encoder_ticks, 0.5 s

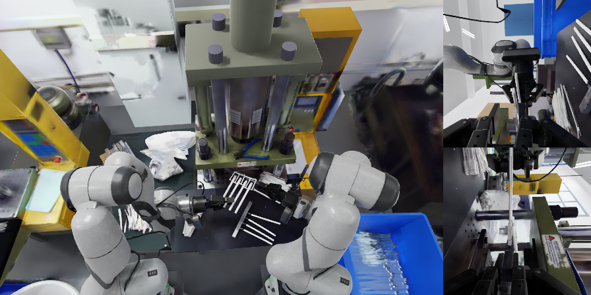R joints -24 23 -10 -156 91 87 92, 391 -216 202, 56 83 -1, 3 -1 100, 16. L joints 13 29 -24 -150 -98 98 -92, 319 -73 218, 0 -100 6, 2 -6 -100, 29. Camera -101 -28 1327, 53 -1 -85, -6 -100 -2
1778,2315,1934,271,3088,3036,3093,16,2190,2374,1779,346,931,3161,1006,29

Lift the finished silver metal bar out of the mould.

1776,2316,1934,270,3086,3022,3088,0,2245,2316,1852,329,1079,3156,988,30
